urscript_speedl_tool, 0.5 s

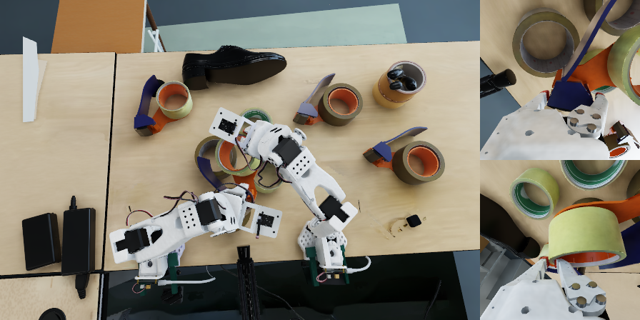R 15 532 189, -37 82 43, -42 26 -87, 6. L 10 569 57, 29 95 10, 26 -18 95, 53. Camera 696, 2 96 26, 100 -2 0

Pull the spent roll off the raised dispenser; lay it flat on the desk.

speedl(in_tool([0.001, 0.002, -0.011, -0.01, 0.04, 0.26]), a=5) # right
rq_move(255) # right
speedl(in_tool([0.002, -0.003, 0.005, 0.01, -0.01, 0.05]), a=5) # left
rq_move(227) # left
